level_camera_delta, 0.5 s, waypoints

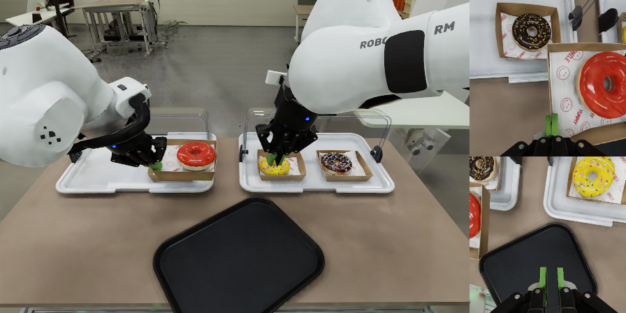R 91 364 455, -20 97 14, 97 18 18, 16. L -179 396 464, 26 90 35, 96 -28 0, 2. Camera 566, 0 62 78, 100 -1 0

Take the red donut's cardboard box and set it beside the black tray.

R483482491492509504500 L559498489499502501498
